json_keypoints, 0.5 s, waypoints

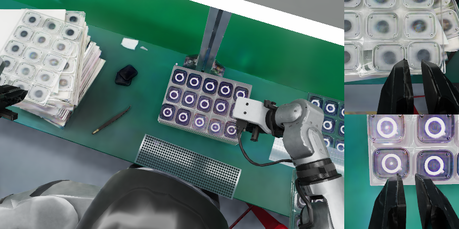R 287 -89 75, -8 40 -91, 99 15 -2, 13. L 116 367 213, 53 5 -84, 10 -100 1, 12. Camera 102 20 720, 20 9 -98, 43 -90 0
{"right": {"points": [297.1, -137.0, 184.9, 271.1, -91.4, 75.7, 303.4, -86.4, 75.0]}, "left": {"points": [51.9, 361.8, 314.1, 117.6, 351.2, 213.0, 114.5, 383.4, 212.8]}}

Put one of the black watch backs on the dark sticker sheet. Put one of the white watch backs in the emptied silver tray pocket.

{"right": {"points": [294.6, -119.4, 167.7, 271.0, -72.5, 58.6, 301.9, -67.8, 58.4]}, "left": {"points": [60.0, 363.3, 294.3, 126.5, 354.0, 193.6, 123.2, 385.2, 193.5]}}
